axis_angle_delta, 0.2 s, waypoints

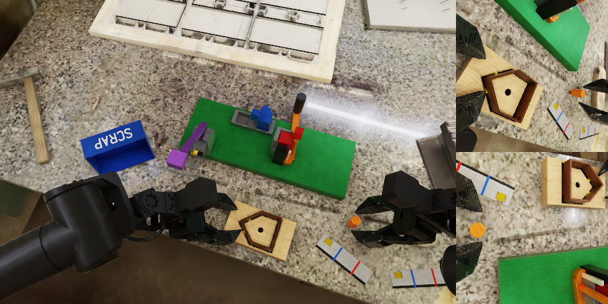R 425 -176 41, 3 47 -88, 100 -8 -1, 42. L 361 80 33, 30 -64 -70, -91 -42 0, 45. Camera 168 42 796, 41 12 -90, 27 -96 0

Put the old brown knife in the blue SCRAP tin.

right position: 0.1 -0.1 2.9; rotation: -0.17 -0.93 -0.33 0.7; gripper: 4.3
left position: -0.1 0.1 -0.2; rotation: 0.31 0.95 0.09 0.5
